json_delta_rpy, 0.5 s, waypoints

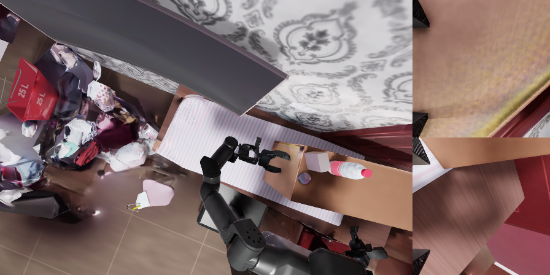R 171 -557 204, 54 -49 -69, -58 -81 13, 103. L 350 38 325, 10 -99 3, 65 9 75, 103. Camera 270 483 1433, 4 2 -100, 40 -91 0

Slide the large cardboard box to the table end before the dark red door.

{"right": {"position": {"x": 0.1, "y": -0.2, "z": 0.2}, "rotation": {"roll": 0.1, "pitch": 0.0, "yaw": 0.0}}, "left": {"position": {"x": 6.7, "y": -31.9, "z": 23.7}, "rotation": {"roll": -3.3, "pitch": -1.5, "yaw": -2.1}}}
